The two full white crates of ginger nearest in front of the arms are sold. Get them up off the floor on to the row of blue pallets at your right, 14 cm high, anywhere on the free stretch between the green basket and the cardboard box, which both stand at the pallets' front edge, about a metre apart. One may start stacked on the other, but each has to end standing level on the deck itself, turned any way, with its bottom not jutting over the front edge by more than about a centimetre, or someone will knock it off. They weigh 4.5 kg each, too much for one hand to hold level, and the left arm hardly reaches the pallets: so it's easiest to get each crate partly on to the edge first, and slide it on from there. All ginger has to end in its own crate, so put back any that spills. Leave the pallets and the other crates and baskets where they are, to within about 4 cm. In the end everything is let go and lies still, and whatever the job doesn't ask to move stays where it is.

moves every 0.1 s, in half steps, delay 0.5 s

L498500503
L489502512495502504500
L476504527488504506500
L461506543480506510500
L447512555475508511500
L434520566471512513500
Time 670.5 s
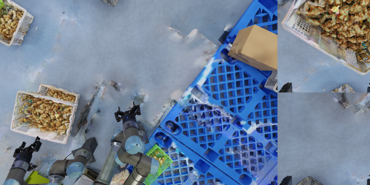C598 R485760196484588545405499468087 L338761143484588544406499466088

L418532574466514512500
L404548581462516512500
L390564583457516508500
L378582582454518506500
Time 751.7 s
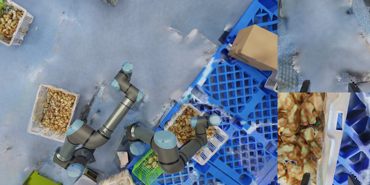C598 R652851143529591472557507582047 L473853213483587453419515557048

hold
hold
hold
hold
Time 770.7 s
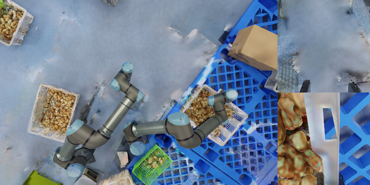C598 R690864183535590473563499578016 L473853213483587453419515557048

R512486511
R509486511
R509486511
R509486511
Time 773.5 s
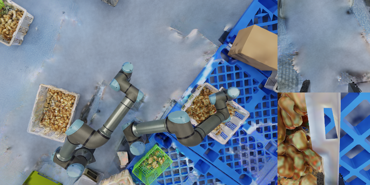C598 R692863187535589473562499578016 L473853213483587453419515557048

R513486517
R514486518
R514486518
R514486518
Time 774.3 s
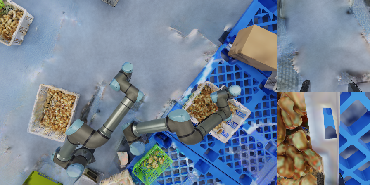C598 R695863191535589473562499578016 L473853213483587453419515557048

R513486517
R513484517
R513484517
R514484518
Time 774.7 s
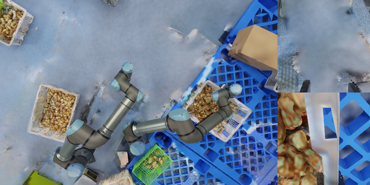C598 R696863192535589473562499578016 L473853213483587453419515557048

R513486517
R513486517
R513486517
R514486518
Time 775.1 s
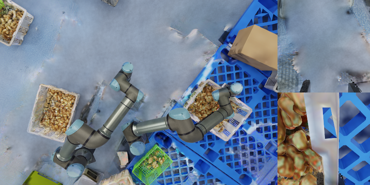C598 R698863194535589473562499578016 L473853213483587453419515557048

R514486518
R513484517
R513484517
R513484517502498497490
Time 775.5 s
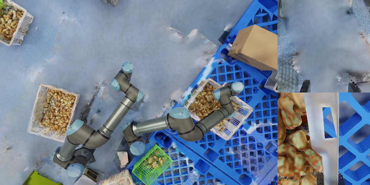C598 R699863196535589473562499578016 L473853213483587453419515557048

R514486518
R513486517
R514486518
R513484517
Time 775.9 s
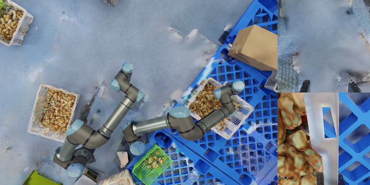C598 R700863198535589473562499578016 L473853213483587453419515557048

R514484518
R513484517
R513486517
R513486517
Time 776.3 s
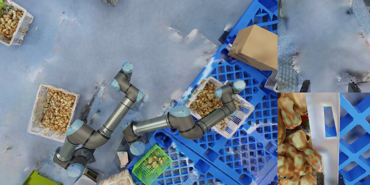C598 R702863200535590473561499579016 L473853213483587453419515557048

R513484517
R514484518
R513484517
R514486518
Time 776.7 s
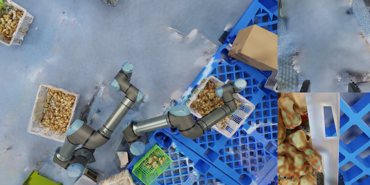C598 R703863202535590473561499579016 L473853213483587453419515557048

R513484517
R514484518
R513484517
R511486518
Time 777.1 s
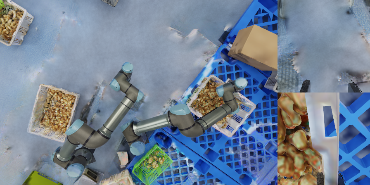C598 R704863204535590473561499579016 L473853213483587453419515557048

R511484518
R511484518
R513484517
R513486517
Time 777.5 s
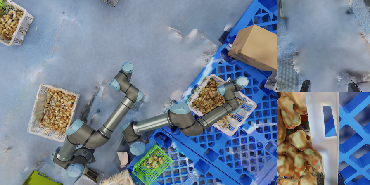C598 R706863205535590473561499579016 L473853213483587453419515557048

R513484517
R513484517
R513484517
R513484517
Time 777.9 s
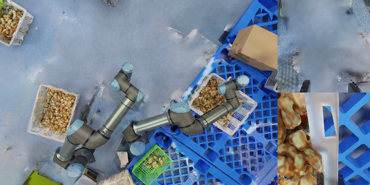C598 R707863207535590473561499579016 L473853213483587453419515557048

R513484517
R513484517
R511486518
R511486518
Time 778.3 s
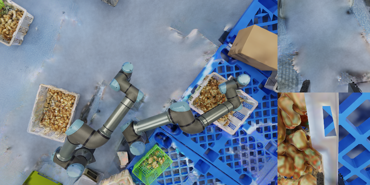C598 R708863209535590473561499579016 L473853213483587453419515557048

R511486518
R513486517
R513486517
R511486513
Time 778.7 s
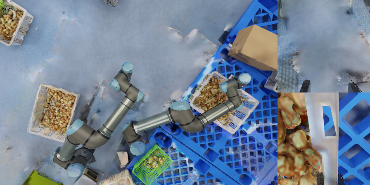C598 R710863211535590473561499579016 L473853213483587453419515557048

R509484514
R508486513
R509486514
R509486511
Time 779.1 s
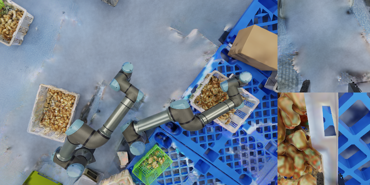C598 R711863213535590473561499579016 L473853213483587453419515557048

R509486511
R509486511
R508486513
R506484512
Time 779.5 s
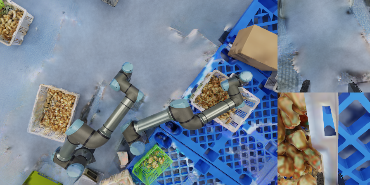C598 R712863214535590473561499579016 L473853213483587453419515557048

R506484512
R507484510
R509486511
R507486510
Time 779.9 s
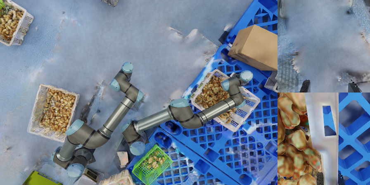C598 R713864215535590473561499579016 L473853213483587453419515557048

R507486510
R507484510
R507484510
R506484512
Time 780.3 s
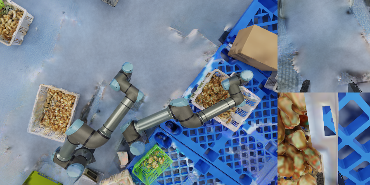C598 R713864216535590473561499579016 L473853213483587453419515557048

R505486511
R506486509
R505484506
R505484506
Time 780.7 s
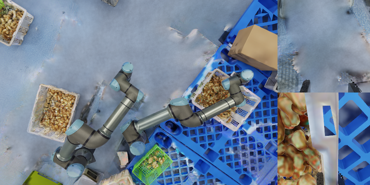C598 R714864217535590473561499579016 L473853213483587453419515557048

R505484506
R504484505
R504484505
R504484505
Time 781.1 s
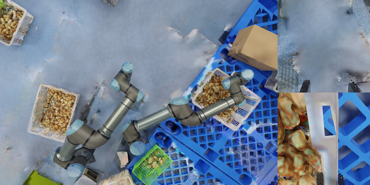C598 R714864217535590473561499579016 L473853213483587453419515557048

R504484505
R504486505
R504486505
R504486505501498496490
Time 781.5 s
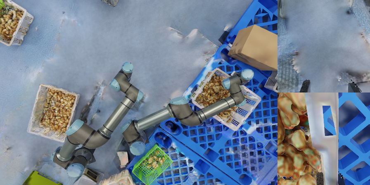C598 R714864217536590473561499579016 L473853213483587453419515557048

R500500500500500500490
hold
hold
hold
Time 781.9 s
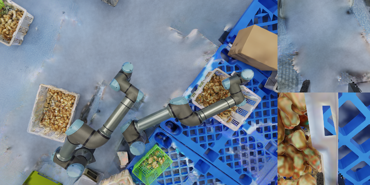C598 R714864217536590473561499579016 L473853213483587453419515557048

hold
R500498500500500500532
R500496500500500500532
R500494500500500500532
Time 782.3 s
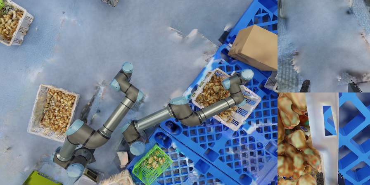C598 R714864218536590473561499579016 L473853213483587453419515557048

R500500500500500500522
R500500500500500500510
hold
hold
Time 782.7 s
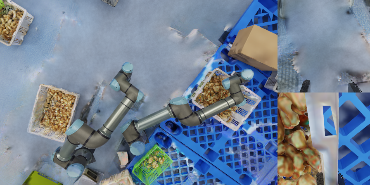C598 R714864218536590474561499579021 L473853213483587453419515557048

hold
hold
hold
hold
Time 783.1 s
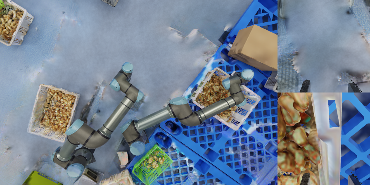C598 R714863218536589474561499579048 L473853213483587453419515557048

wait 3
R500498500
R500496500
R500492500
R500484500
R500474500
R497460498
R491452496
R478434489
R470422483
R464416478
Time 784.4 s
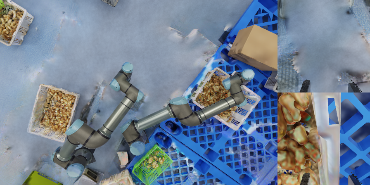C598 R715861218536589474561498579048 L473853213483587453419515557048

R465416480
R465420480
R465422480
R478448486
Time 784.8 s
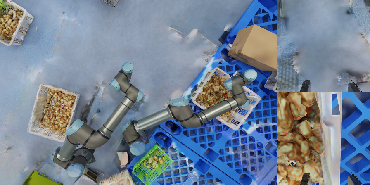C598 R712852216536590474561499579048 L473853213483587453419515557048

R490476493
hold
hold
hold
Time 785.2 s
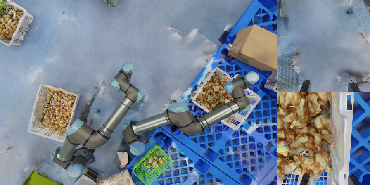C598 R705837213536589474561499579048 L473853213483587453419515557048

hold
L489502505502498501500
L457506518502492501500
L411512537502484501500
L361514552503474500500
L314520557503466500500
L268526553503458502500
L230530543503452502500
